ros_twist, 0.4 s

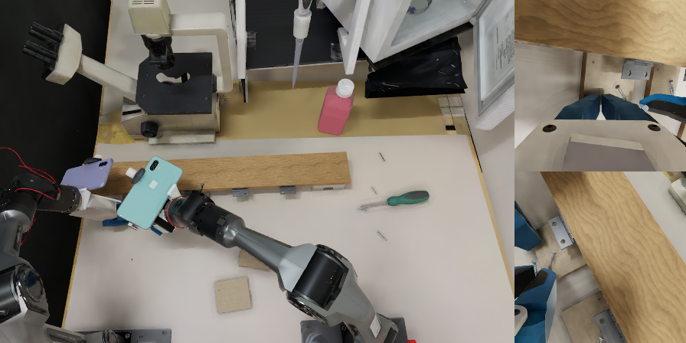R 301 185 42, 28 47 -83, 87 -49 2, 3. L 309 249 24, 14 -53 -84, 13 -83 54, 2. Camera 31 -43 973, 38 -2 -92, -4 -100 1

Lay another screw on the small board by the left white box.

right_twist: {linear: {x: 0.007, y: 0.025, z: -0.017}, angular: {x: 0.05, y: 0.01, z: -0.05}}
right_gripper: {position: 0.001}
left_twist: {linear: {x: -0.001, y: -0.001, z: 0.000}, angular: {x: 0.00, y: 0.00, z: 0.00}}
left_gripper: {position: 0.003}
